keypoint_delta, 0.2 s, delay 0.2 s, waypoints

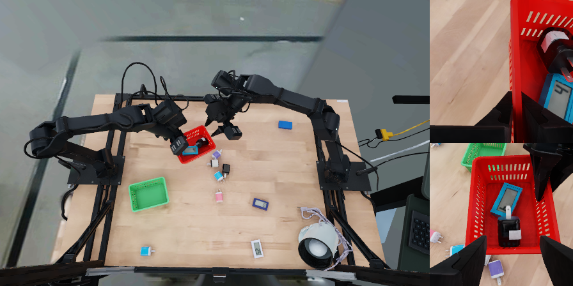R 9 820 401, -57 75 -33, -47 3 88, 42. L -92 891 400, 57 82 9, 46 -23 -86, 3. Camera 1046, 3 92 39, 100 -3 0

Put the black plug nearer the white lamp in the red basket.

R508492506504500494498500501 L499500500499500503503498495
